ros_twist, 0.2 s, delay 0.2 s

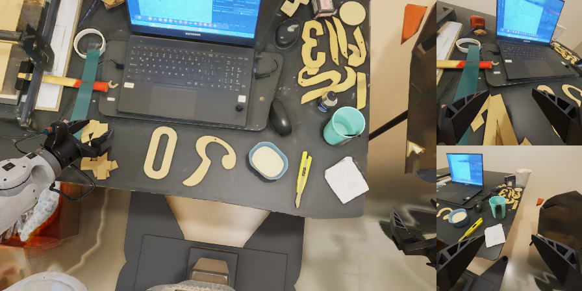R 256 -429 179, 76 27 -58, 34 -94 1, 89. L 374 336 80, 73 -34 -59, -23 -94 26, 90. Camera 157 -7 998, 22 3 -97, 14 -99 0

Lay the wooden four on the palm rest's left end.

right_twist: {linear: {x: 0.000, y: 0.000, z: 0.000}, angular: {x: 0.00, y: 0.00, z: 0.00}}
right_gripper: {position: 0.089}
left_twist: {linear: {x: -0.070, y: 0.006, z: -0.077}, angular: {x: 0.39, y: 0.83, z: 0.17}}
left_gripper: {position: 0.090}
